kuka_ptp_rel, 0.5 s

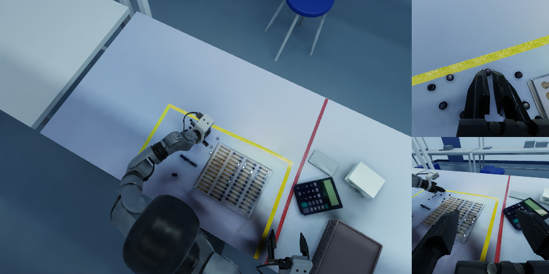R joints 15 -16 -71 -39 24 49 81, 168 -276 197, 88 40 -25, 39 -92 -7, 80. L joints -46 35 -28 14 -55 51 21, 394 117 24, 67 -17 -72, -25 -97 0, 9. Camera 104 -38 964, 26 15 -95, 50 -87 0

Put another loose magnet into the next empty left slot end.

L: PTP_REL {A1 -1.00, A2 -10.02, A3 -9.18, A4 -8.57, A5 0.10, A6 4.22, A7 4.99}
L: GRIP(2.9)
